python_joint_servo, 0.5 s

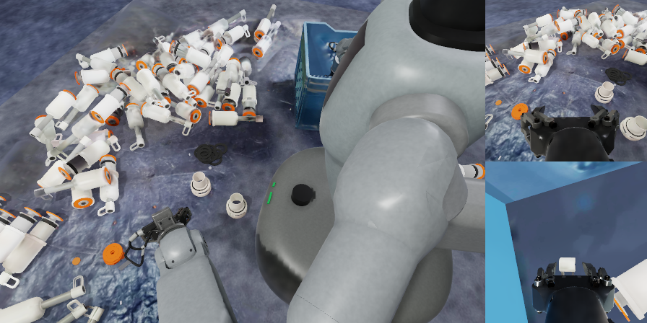R joints -84 37 37 45 125 -32 26, 126 -763 35, 14 -17 -98, -99 -4 -13, 56. L joints 10 -18 63 -108 -69 12 -8, 459 211 254, 57 -40 -72, -59 -81 0, 96. Camera 120 460 1028, 21 -55 -81, -94 -35 0
right.servo_j([-1.461, 0.638, 0.639, 0.790, 2.174, -0.554, 0.449])
right.gripper.move(0.056)
left.servo_j([0.168, -0.306, 1.101, -1.878, -1.197, 0.202, -0.138])
left.gripper.move(0.096)

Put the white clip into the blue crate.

right.servo_j([-1.960, 0.543, 0.948, 1.215, 2.401, -0.392, 0.583])
